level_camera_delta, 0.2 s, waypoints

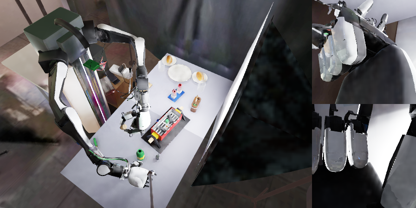R -51 1086 314, 48 52 71, -84 3 55, 55, tips 31 110 74, 34 29 80, 22 74 4, 40 70 -7, 51 71 -24. L -165 906 472, -85 8 -52, 45 63 -63, 25, tips 35 -94 82, 36 -42 83, 20 -70 21, 33 -71 6, 48 -69 -7. Camera 1161, 0 83 56, 100 0 0

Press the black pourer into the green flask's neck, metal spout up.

R534510514500501500507t500499500i500501500 L495482508501502513475t500500500
